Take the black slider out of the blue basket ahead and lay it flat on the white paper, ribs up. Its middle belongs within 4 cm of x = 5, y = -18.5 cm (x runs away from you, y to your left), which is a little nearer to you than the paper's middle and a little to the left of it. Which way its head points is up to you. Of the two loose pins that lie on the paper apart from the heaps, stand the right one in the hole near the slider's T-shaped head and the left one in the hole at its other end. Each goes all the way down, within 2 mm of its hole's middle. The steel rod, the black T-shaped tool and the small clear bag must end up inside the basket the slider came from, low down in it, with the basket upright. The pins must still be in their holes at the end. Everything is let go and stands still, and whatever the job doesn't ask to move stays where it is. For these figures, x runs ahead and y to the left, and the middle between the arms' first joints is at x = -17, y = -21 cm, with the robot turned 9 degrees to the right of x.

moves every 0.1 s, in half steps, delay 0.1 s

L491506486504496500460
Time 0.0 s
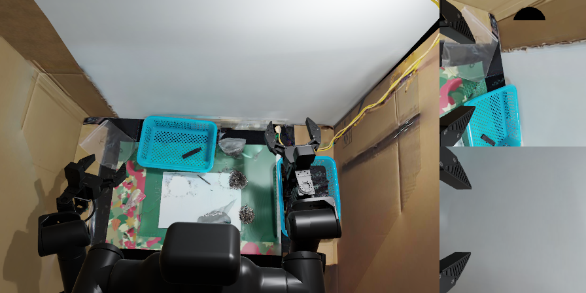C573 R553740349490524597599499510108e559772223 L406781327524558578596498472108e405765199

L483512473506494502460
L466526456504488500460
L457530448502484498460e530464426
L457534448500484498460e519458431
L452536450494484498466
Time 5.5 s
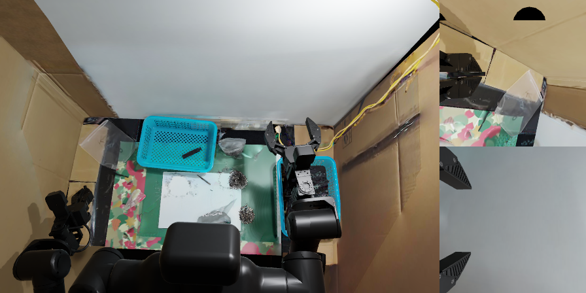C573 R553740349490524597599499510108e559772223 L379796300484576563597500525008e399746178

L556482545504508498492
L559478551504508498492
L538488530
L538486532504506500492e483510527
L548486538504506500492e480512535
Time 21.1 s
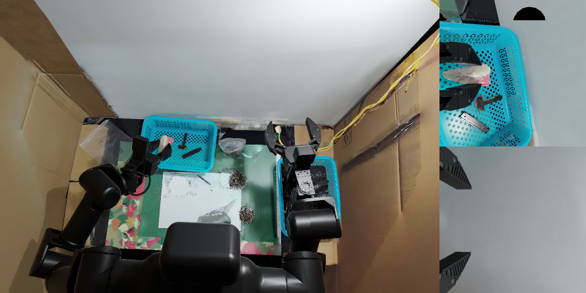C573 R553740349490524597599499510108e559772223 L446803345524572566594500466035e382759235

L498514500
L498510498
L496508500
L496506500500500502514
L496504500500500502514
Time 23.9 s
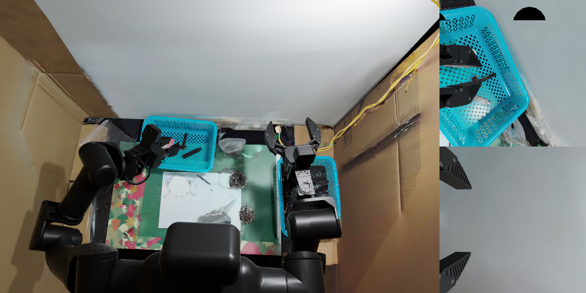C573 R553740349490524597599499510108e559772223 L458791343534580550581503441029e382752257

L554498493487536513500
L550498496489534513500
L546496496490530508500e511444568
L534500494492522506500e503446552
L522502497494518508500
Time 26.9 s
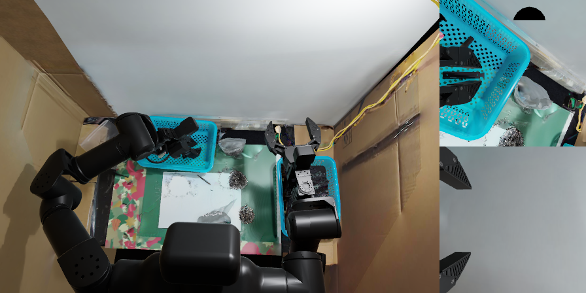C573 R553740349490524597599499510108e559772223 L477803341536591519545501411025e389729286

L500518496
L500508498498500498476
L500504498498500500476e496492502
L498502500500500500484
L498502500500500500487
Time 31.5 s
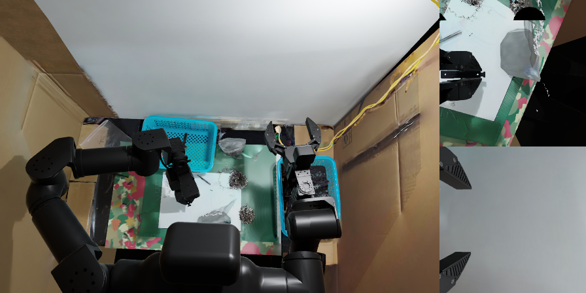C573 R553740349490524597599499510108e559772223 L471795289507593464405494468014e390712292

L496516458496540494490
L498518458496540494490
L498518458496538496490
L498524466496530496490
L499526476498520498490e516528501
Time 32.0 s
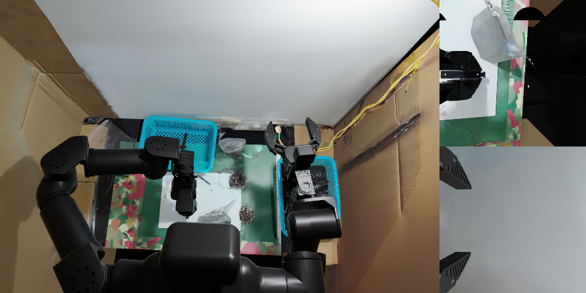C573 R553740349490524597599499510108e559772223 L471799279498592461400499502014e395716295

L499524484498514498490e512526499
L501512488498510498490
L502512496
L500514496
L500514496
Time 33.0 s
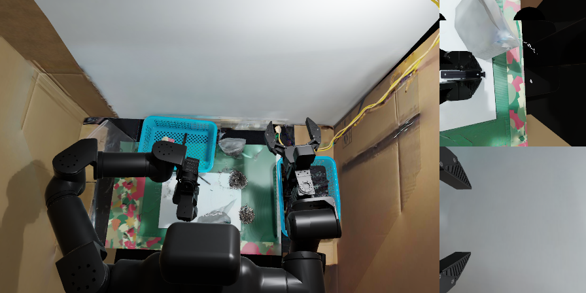C573 R553740349490524597599499510108e559772223 L470806276495591460401500511014e398721295

L500506498500502500514
L502504498500502500511
L502502498500502500509
hold
hold
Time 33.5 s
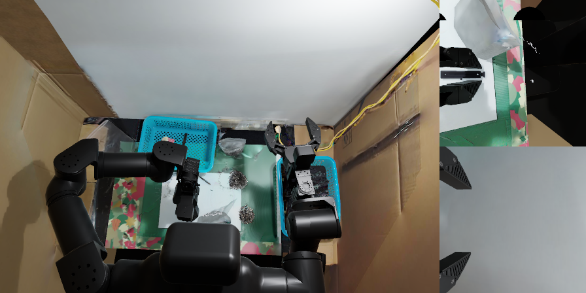C573 R553740349490524597599499510108e559772223 L470807276495591460401500512023e399721295

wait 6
L500490500
L498478502500498500500
L499468512504490504492
L497466520508482508492
L499476528512476509494
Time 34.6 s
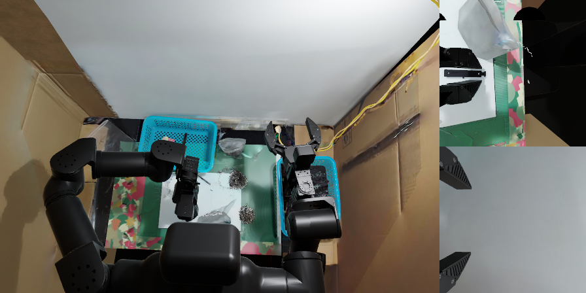C573 R553740349490524597599499510108e559772223 L470803277495592461400497508020e397719295

L502488536514470509500
L508496542518468507500
L514498545522470505500
L522496543524472501500
L528496543526470499500
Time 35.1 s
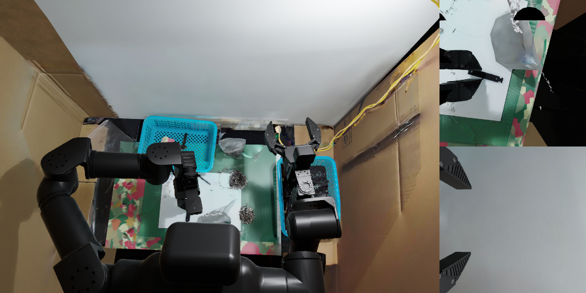C573 R553740349490524597599499510108e559772223 L472801287497597475402492480017e395716295

L532496539526470497500e500510498
L536496536524472495500e504516498
L535498528520470493500
L534498530518468493500
L529496527516468495500
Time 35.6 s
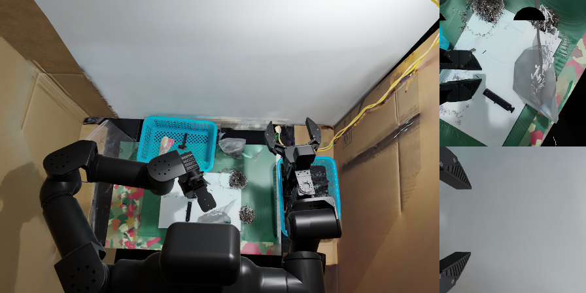C573 R553740349490524597599499510108e559772223 L480801298504600497412502452017e397718295

L527494527516466497500
L517496513508480498500
L515496511506482500500
L515494517506474502500
L515494511506478500500
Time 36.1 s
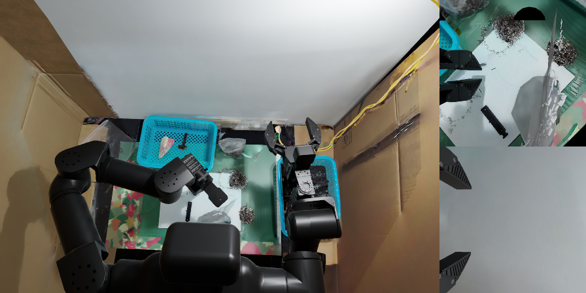C573 R553740349490524597599499510108e559772223 L485800304504600509427509433017e402720297

L509500512504482500500
L508504510504484500500
L509506512504486500500
L504506508502490500500
L502508506502494500500
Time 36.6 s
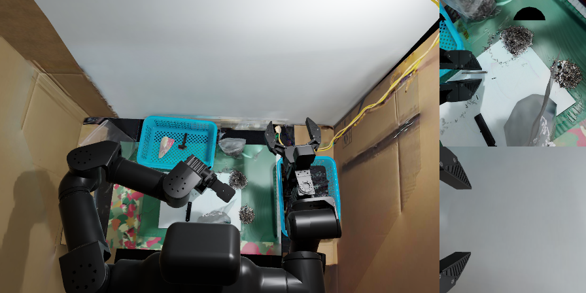C573 R553740349490524597599499510108e559772223 L487800307503599513437512423017e408722299

L502510504502496500500
L500514502502496502500
L500510502
L500504500
Le496508496
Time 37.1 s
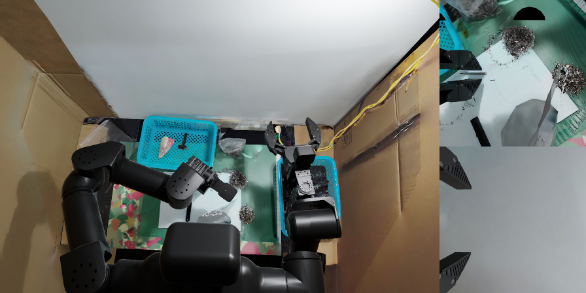C573 R553740349490524597599499510108e559772223 L488802308502599514440512421017e410724299

Le496508496
hold
hold
hold
L498508504
L498516508
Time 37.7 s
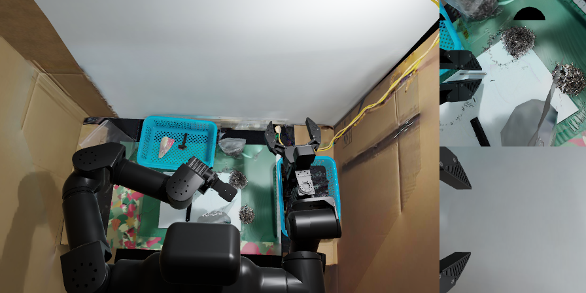C573 R553740349490524597599499510108e559772223 L488802308502599514440512421017e410725298

L498524508498498500500
L496526508
L498520504
L498512500
L500506498500500498483
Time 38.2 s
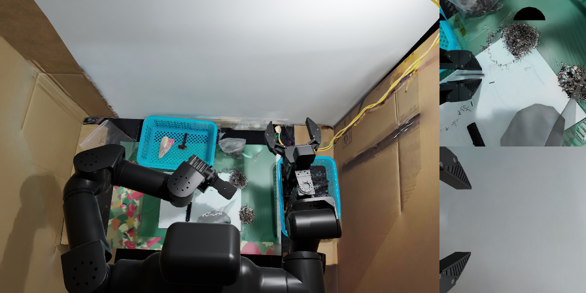C573 R553740349490524597599499510108e559772223 L488807309501599514440512420017e409727297

L500502500500500500483
L500500500500500500490
hold
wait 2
L502488498
L502478494
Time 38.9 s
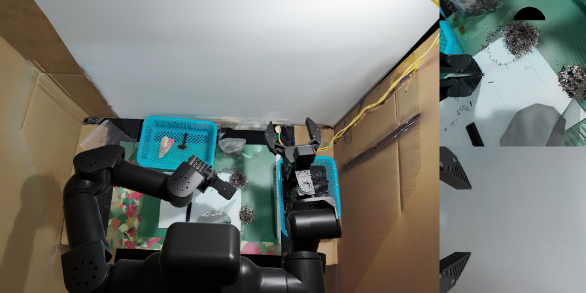C573 R553740349490524597599499510108e559772223 L487807309502599513441512420005e409727297

L503458488
L503444486
L506450490
L506462492
L504482494
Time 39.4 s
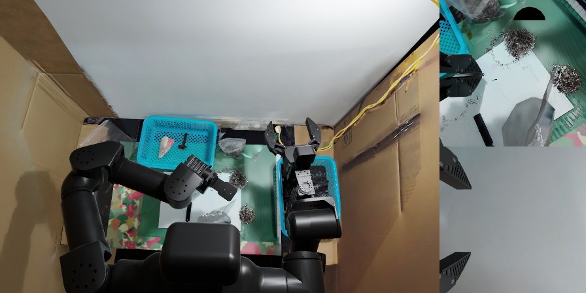C573 R553740349490524597599499510108e559772223 L487798307502599513441512420005e409723299

L504492498e500506498
hold
hold
hold
hold
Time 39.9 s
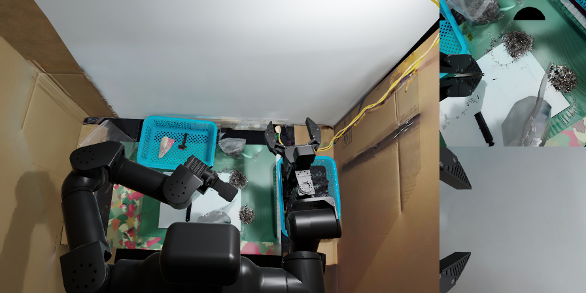C573 R553740349490524597599499510108e559772223 L488796306502599514440512421005e410722299

L510490492502504502496
L519480485504506502496
L515460481502514504496
L501446484498518508496
L476452507496518506496
L457464530494516504496
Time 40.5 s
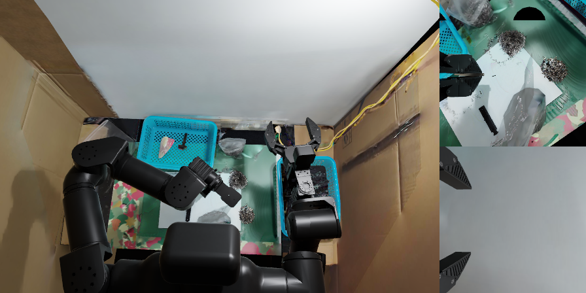C573 R553740349490524597599499510108e559772223 L489788303499599513432509427005e412717301

L454476532492510504496
L464486546494512502496e453468488
L465498560494516502496e457470488
L461500572496516502496
L473508571498516502496
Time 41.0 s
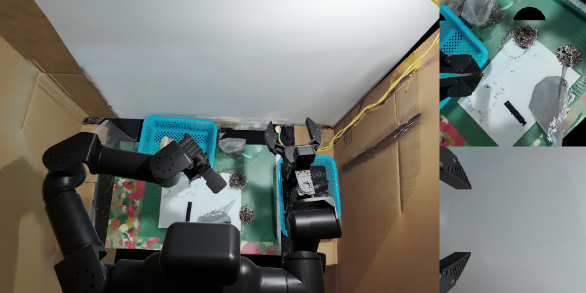C573 R553740349490524597599499510108e559772223 L479785313497600506422502438005e401710299

L488514575500520500496
L492518574498522500496
L494512546498512502496
L502520540500510502496
L508536548500518500496
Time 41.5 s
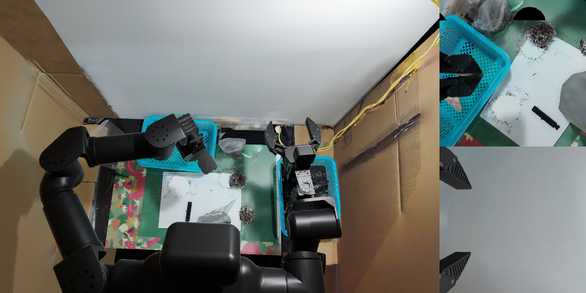C573 R553740349490524597599499510108e559772223 L476788329497600506413500451005e400709298

L504538550500516502496
L499542530500508502496
L503544514
L500544504500502500496
L502534502
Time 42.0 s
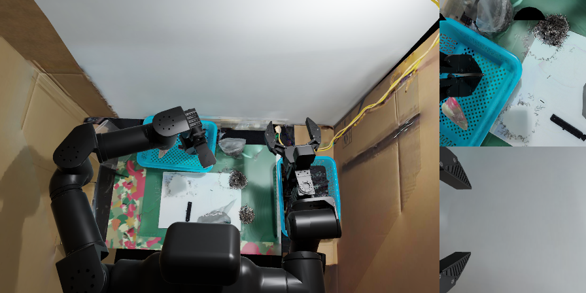C573 R553740349490524597599499510108e559772223 L477798337498600506409500459005e405712300

L500522502
L500518500
L502518500
L502518498
L502514498
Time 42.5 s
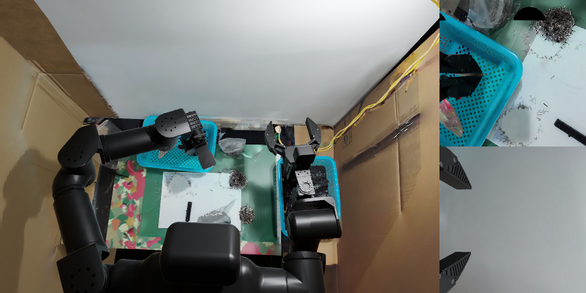C573 R553740349490524597599499510108e559772223 L477803337498600506409500460005e406715300

L502514500
L502514500
L502510498
L502508498
L502508500
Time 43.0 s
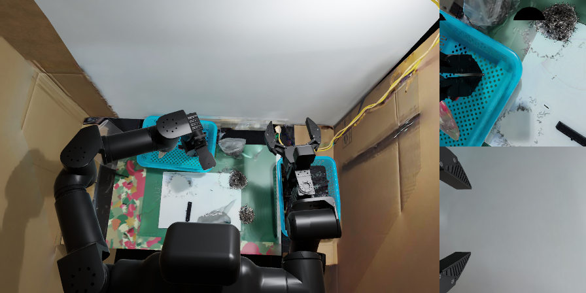C573 R553740349490524597599499510108e559772223 L477806337498600506408500460005e407716300

L502506500500502500514
L502502498500502500514
L502500498500502500512
L502500500500500500505
hold
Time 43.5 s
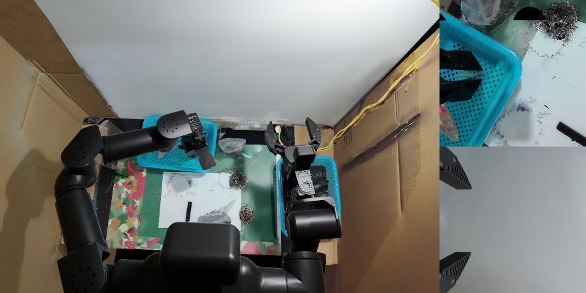C573 R553740349490524597599499510108e559772223 L477806337498600506408500460017e407716300

hold
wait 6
L500486500
L500474500
L500448498500502500500
L498428494
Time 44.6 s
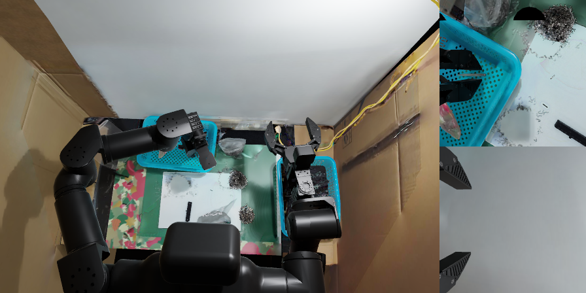C573 R553740349490524597599499510108e559772223 L477803337497600506408500460017e407714300

L499430476500512498495
L496442454498520498495
L495466436494526498500
L497482430494530498500
L495492442494524500500
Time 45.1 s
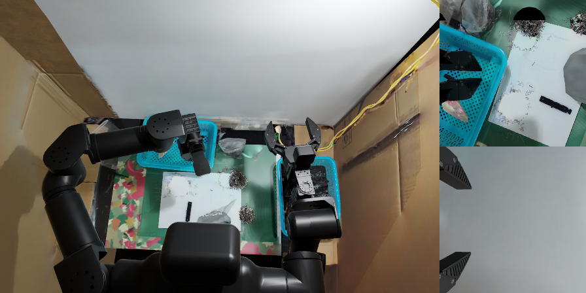C573 R553740349490524597599499510108e559772223 L477790327499600503403500474014e401709299

L497498442494526500500e488510493
L499502434494532500500e490514494
L500504450494524498500
L502510454496522500500
L501518442496528500500
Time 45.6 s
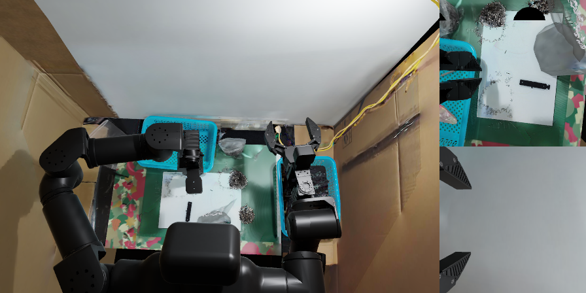C573 R553740349490524597599499510108e559772223 L476790313499600499400499497013e399710298

L503518444496524500500
L501526448498520500500
L499532448500520498500
L497534444498518498500
L496520466498510500500
